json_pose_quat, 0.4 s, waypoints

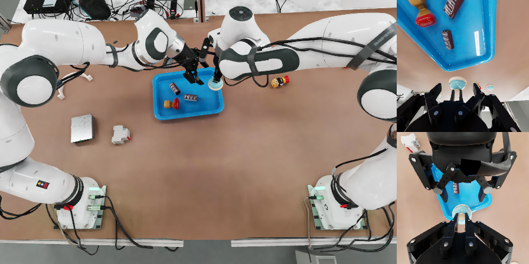R 463 -57 171, 5 19 -98, 97 -24 1, 20. L 480 -8 168, -14 -59 -80, 97 -24 0, 88. Camera -144 -28 1029, 38 5 -92, 0 -100 -6
{"right": {"position": [0.463, -0.057, 0.171], "rotation": [0.059, -0.784, -0.613, -0.079], "gripper": 0.020}, "left": {"position": [0.480, -0.008, 0.168], "rotation": [0.198, 0.747, 0.584, -0.250], "gripper": 0.088}}

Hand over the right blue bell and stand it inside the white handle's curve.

{"right": {"position": [0.467, -0.048, 0.167], "rotation": [0.066, -0.783, -0.613, -0.081], "gripper": 0.000}, "left": {"rotation": [0.195, 0.748, 0.583, -0.250]}}
